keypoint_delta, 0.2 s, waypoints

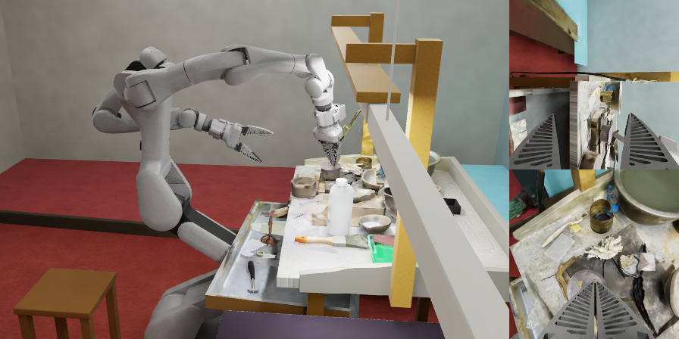R 296 635 1816, 24 93 27, 75 0 -66, 0. L 45 644 2029, 93 34 -10, 34 -94 -3, 119. Camera 938, 0 34 94, 100 0 0

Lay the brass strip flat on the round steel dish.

R500500500489500510512500490
